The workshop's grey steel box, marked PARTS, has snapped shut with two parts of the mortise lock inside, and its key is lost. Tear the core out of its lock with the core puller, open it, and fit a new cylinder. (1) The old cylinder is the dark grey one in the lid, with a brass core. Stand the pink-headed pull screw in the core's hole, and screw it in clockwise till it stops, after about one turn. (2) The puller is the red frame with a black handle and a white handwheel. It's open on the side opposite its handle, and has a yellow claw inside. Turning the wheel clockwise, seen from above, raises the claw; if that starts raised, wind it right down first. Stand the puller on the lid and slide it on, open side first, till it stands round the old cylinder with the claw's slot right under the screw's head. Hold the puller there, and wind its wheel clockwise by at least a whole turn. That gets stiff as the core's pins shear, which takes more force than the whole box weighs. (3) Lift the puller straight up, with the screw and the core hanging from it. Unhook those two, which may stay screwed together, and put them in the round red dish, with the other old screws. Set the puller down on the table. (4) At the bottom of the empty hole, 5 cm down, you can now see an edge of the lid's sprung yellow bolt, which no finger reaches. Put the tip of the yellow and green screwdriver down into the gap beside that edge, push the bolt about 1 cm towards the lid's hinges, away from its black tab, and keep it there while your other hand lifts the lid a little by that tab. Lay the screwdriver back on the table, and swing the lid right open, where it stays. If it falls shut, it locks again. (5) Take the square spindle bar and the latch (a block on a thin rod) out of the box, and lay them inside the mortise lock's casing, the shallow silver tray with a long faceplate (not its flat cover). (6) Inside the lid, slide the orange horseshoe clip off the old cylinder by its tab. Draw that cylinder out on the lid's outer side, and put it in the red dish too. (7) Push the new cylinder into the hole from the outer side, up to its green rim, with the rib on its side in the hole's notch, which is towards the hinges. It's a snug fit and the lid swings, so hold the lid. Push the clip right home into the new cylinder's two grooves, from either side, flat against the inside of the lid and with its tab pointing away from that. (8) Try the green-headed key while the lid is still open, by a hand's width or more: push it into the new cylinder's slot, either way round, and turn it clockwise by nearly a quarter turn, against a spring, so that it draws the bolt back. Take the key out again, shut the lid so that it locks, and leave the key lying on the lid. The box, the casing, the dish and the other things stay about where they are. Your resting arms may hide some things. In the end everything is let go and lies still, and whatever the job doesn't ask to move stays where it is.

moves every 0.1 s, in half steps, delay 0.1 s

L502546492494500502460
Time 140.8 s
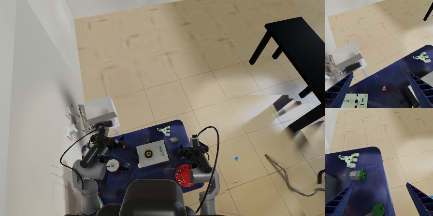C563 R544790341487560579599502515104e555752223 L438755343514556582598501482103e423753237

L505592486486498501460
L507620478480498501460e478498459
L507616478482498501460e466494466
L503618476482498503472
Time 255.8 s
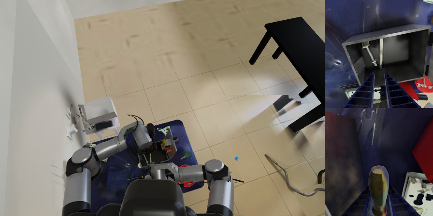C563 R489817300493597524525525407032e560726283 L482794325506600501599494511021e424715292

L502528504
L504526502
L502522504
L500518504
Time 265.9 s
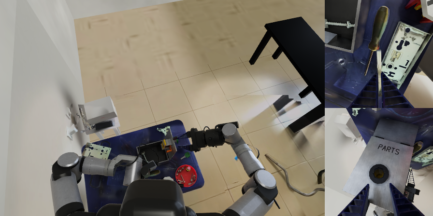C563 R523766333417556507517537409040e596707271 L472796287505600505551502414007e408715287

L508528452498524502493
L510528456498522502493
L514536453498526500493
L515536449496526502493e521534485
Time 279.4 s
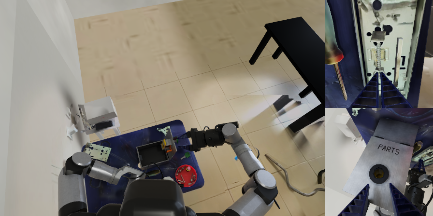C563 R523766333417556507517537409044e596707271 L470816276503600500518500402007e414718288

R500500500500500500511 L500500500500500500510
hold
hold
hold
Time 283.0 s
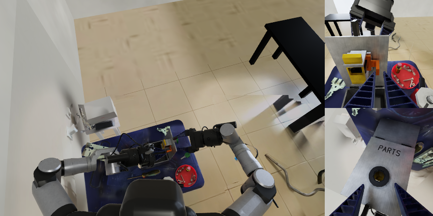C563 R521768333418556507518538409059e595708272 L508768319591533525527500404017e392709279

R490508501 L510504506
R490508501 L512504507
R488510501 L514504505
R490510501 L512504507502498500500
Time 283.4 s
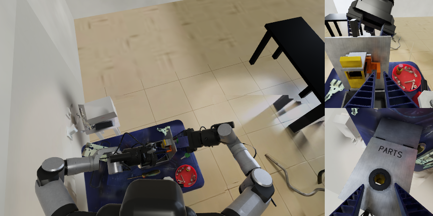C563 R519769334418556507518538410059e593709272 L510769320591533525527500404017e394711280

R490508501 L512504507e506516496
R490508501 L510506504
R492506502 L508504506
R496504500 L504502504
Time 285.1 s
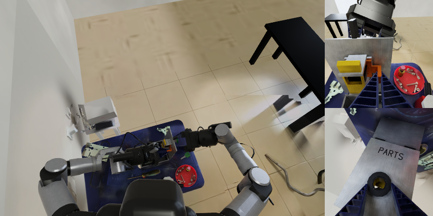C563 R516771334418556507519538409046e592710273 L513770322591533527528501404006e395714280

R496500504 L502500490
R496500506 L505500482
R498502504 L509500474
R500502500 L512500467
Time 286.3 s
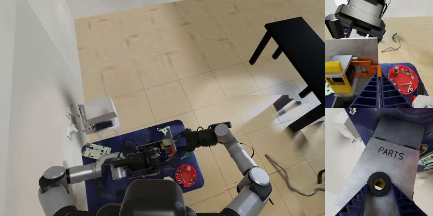C563 R516771334418556507519538409046e592710273 L515770315590533527528501404006e394721273

L507500484
L505500488
L504498492
L502500496
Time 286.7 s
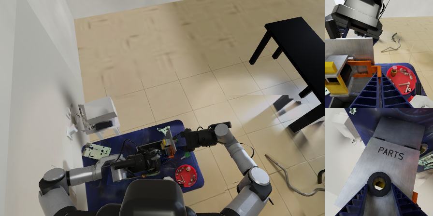C563 R516771334418556507519538409046e592710273 L515770313590533527529501404006e394723272

L502500496
L502500496
L502500496
L502500496
L502500496
L502500496
L502500496
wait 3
R504500500498500504490
R510498501498500510490
R516500503498500508490
R520502505
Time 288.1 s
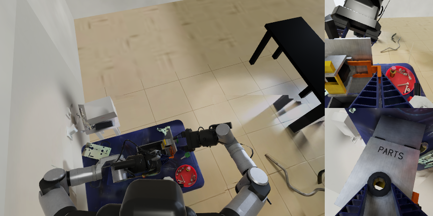C563 R517771334416553506518538409046e591712274 L516770313591533527528500404006e394723272

R520502507
R510500502
R508498502
R512500503
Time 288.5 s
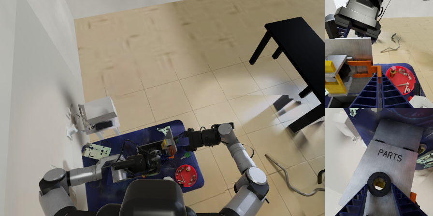C563 R520772335416553506517537409046e590712274 L516770313591533527528500404006e394723272

R514500505
R512500505
R508498502
R504498500
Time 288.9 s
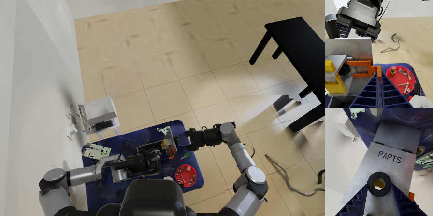C563 R522772335416553506517537409046e589712275 L516770313591533527528500404006e394723272

R502496500
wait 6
R504500502
R510502504
R514502507
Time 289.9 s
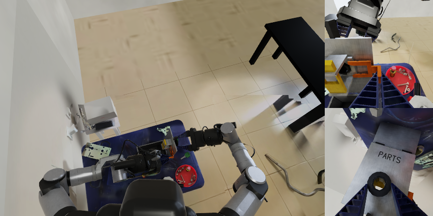C563 R523772336415553505518537409046e589712275 L515770313591533527528500404006e394723272

R516504509
R520504509
R521504511
R531506484502498496490
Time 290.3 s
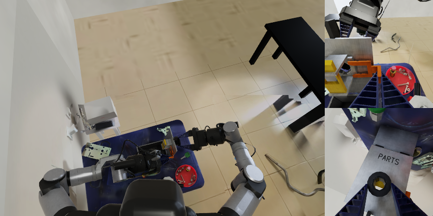C563 R527773336415553505518537409046e588712276 L515770313591533527528500404006e394723272

R536508456502494492490
R539512438501490490490
R522508457500492494490
R522510457500494494490
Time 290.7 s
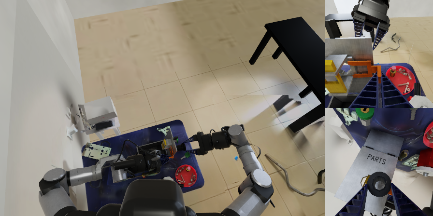C563 R533774329417556502523537410046e593710272 L515770313591533527528500404006e394723272

R531512445500492492490
R539514436501490490490
R524510457500492492490
R524510457502492492490
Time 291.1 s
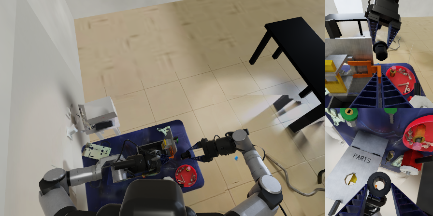C563 R540775318421561498531536412046e600707265 L515770313591533527528500404006e394723272

R529512445504490490490
R531514445505490488490
R522514451509488486490
R524516451513486483490e524476459
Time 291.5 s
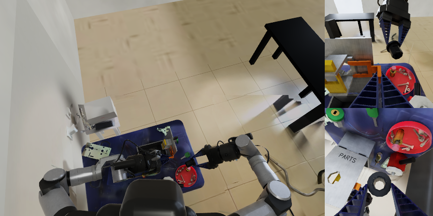C563 R546777309426567495540537416046e605702259 L515770313591533527528500404006e394723272

R516516459519484481490e524474459
R503514472523486479490
R493512482527484479490
R489514485527484479490
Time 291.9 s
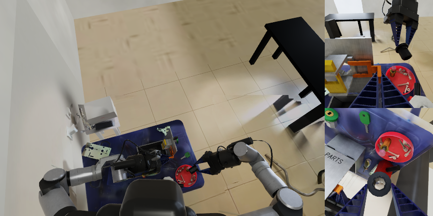C563 R550781302438578498554541427046e610695252 L515770313591533527528500404006e394723272

R487516487527484477490
R487516487527484477490
R485512487529484479490
R485512489529484479490
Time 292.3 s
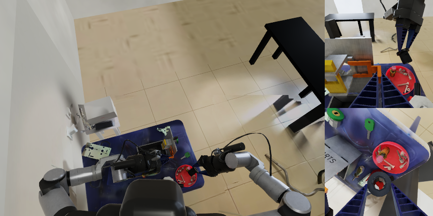C563 R549784301452587509569544442046e611689249 L515770313591533527528500404006e394723272

R483512487527484479490
R483512487527484479490
R483512487529484481490
R481512485527484481490
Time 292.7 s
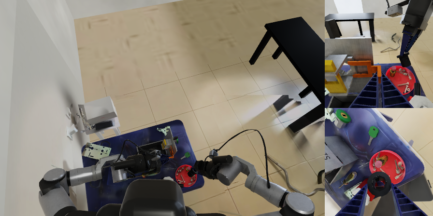C563 R548787300466591524581542460046e612686247 L515770313591533527528500404006e394723272

R481512483525484481490
R479512483527482481490
R481514483527484479490
R481514483527484481490
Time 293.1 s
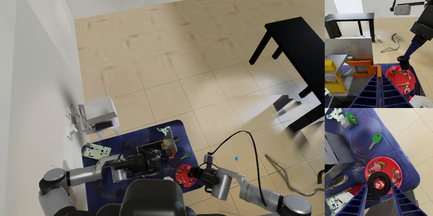C563 R546790298477589540592533478046e612691245 L515770313591533527528500404006e394723272

R479512485527484481490
R483516481525486481490
R481516481525486481490
R483518479525486479490e480572455
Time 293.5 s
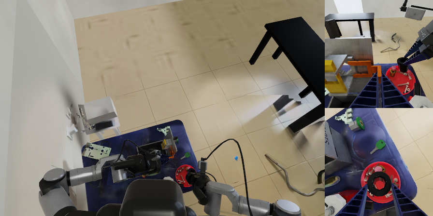C563 R545792298486581557598521494046e610703240 L515770313591533527528500404007e394723272

R481518479523484481490
R485518481523486481490
R491532486519490483490
R491544484513492489490
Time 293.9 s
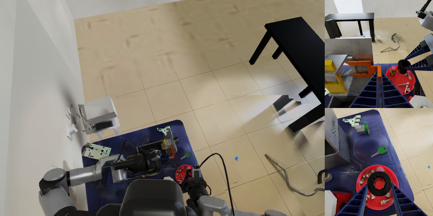C563 R542794296492571570600505507046e606716233 L515770313591533527528500404007e394723272

R497532490506494494490
R496526492
R494524498
R494526496e491516488
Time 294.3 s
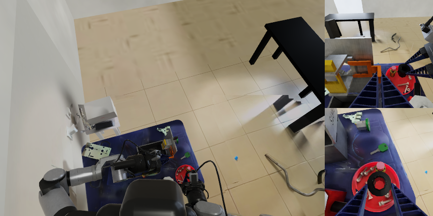C563 R542800295493568573600501510046e604721229 L515770313591533527528500404007e394723272

R494520496e491512488
R496516498
R496514500
R496514500
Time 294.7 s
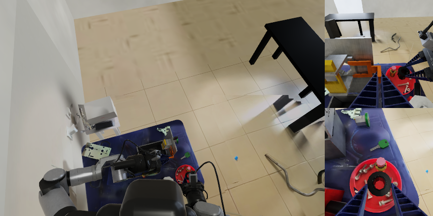C563 R542804295492568573600501510046e602723228 L515770313591533527528500404007e394723272

R494514498
R494512498
R494506496
R494502496
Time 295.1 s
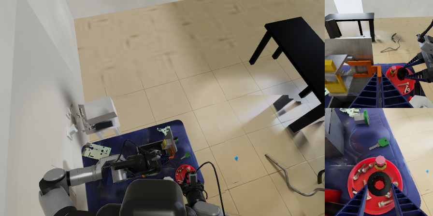C563 R542807295493568573600501509046e602724228 L515770313591533527528500404007e394723272

R492502496
R492502498
R492502498
R494502496
R494502498
R494502498
R494500496
R494500498
R492500498
R492500498
R494500498
R494500498
R492500498
R492500498
R492500498
R492500498
R492500498
R494500498
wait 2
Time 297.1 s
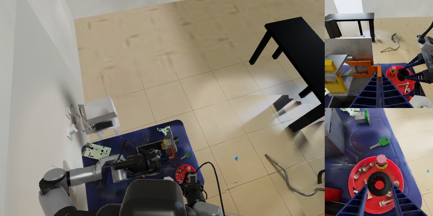C563 R542807294492568573600501510046e601724228 L515770313591533527528500404007e394723272

hold
hold
R500500500500500500514
R500500500500500500512
R500500500500500500511
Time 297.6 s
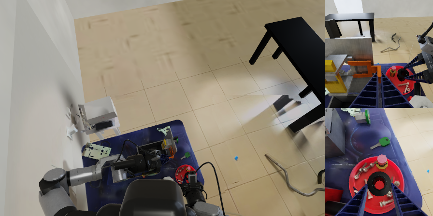C563 R542807294492568573599501510052e601724228 L515770313591533527528500404007e394723272

hold
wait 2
R500480494
R501460488
R500450504498504508500
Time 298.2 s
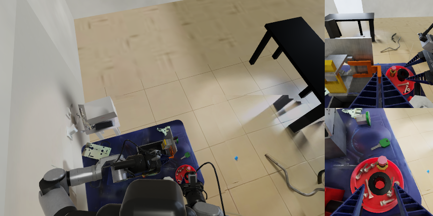C563 R541804294492568573599501510057e602723228 L515770313591533527528500404007e394723272

R497448524495508514500
R495438562497514524500
R492434580494518532500
R493434590496518532500
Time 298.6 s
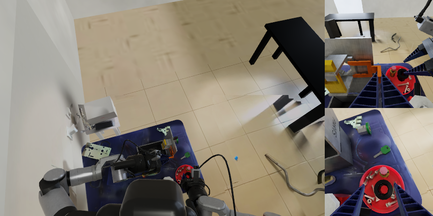C563 R540794299488570570599515502057e606716232 L515770313591533527528500404007e394723272

R493436590496518532500e510468541
R498448584493520530500e506474534
R506456582493522530500
R510470577491522528500
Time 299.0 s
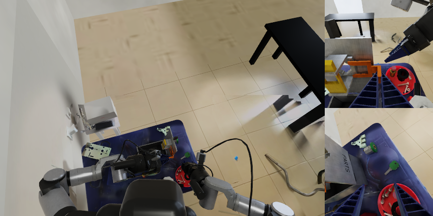C563 R538784315481571567592538486057e608710241 L515770313591533527528500404007e394723272

R514480571489524525500
R517488567487524525500
R519494563487524525500
R521502559485524523500
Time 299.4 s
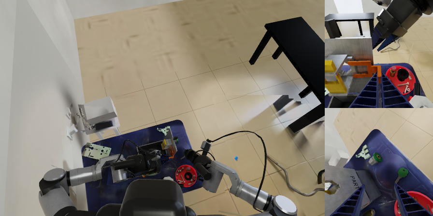C563 R539781327476574563578553467057e608706247 L515770313591533527528500404007e394723272

R517508553481524523500
R516516549479522523500
R516526543479522521500
R516534537477522519500e481522527
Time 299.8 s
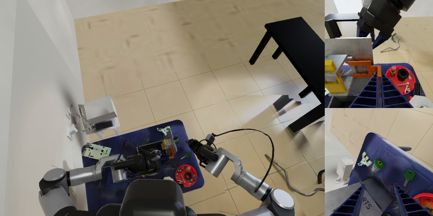C563 R542783337472578556561559447057e606706253 L515770313591533527528500404007e394723272

R512538533475522521500
R508536532475522521500
R502534532475520521500
R491536528475518523500
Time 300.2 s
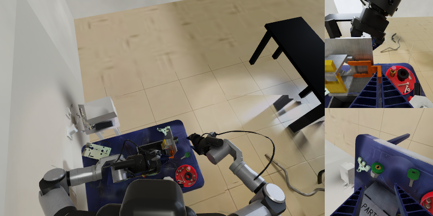C563 R542791342467583545543556429057e601711259 L515770313591533527528500404007e394723272

R485536527475518525500
R477536523475518527500
R473534525477518527500
R475530523479516523500
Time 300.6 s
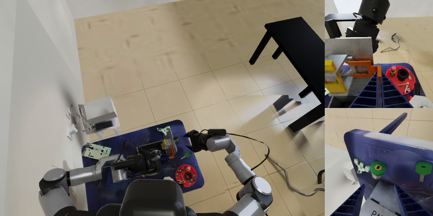C563 R537798346455583534524547415057e593718266 L515770313591533527528500404007e394723272

R479524521481514519500
R485516517487510513500
R491510512492506510500
R498504506496504506500
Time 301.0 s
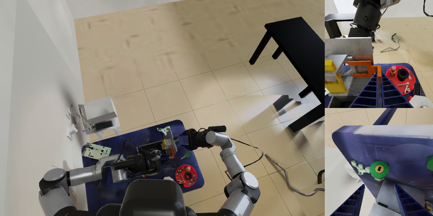C563 R532803349448581527513539409057e584723272 L515770313591533527528500404007e394723272

R502500506
R502498504
R502498502
R502496502
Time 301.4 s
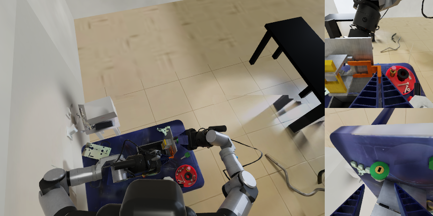C563 R532803350447580527511538408057e582723273 L515770313591533527528500404007e394723272

R502496502
R502498502
hold
R502498502
R502498502
R502498502
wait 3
R502512504
R502522506
R494526508
R492524510
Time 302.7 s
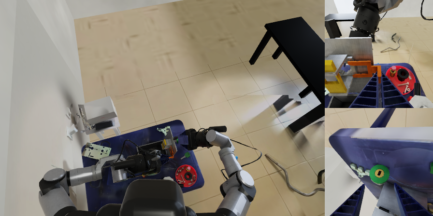C563 R532806351447580527511538408057e580724274 L515770313591533527528500404007e394723272

R492518508
R494512506
R492510506
R490510505
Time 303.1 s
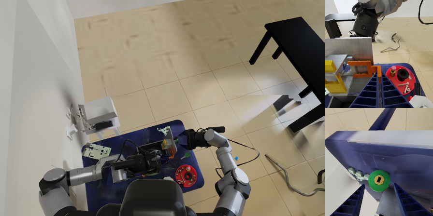C563 R531810352447580527510538408057e576725276 L515770313591533527528500404007e394723272

R490508505
R492508506
R492508506
R494504504
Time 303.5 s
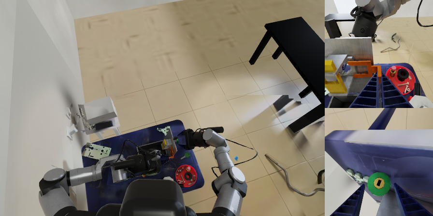C563 R529812352447580527511538408057e573726277 L515770313591533527528500404007e394723272

R496500504
R498498504
hold
hold
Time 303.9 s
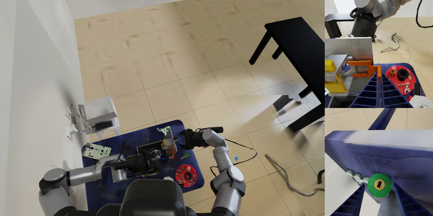C563 R529813353447580527510538408057e571726278 L515770313591533527528500404007e394723272

hold
hold
R500500500500498500460
R500500500500498500460
R500500500500500500460
